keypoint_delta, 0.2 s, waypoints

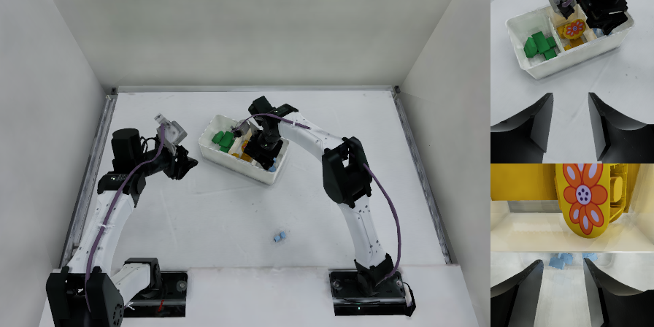R 74 923 568, -24 97 10, 41 1 91, 44. L -155 751 476, 70 36 62, 67 -2 -74, 41. Camera 969, 0 86 52, 100 0 0

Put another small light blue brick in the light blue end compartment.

R500495499500502496504502504 L500500501497500501503500495
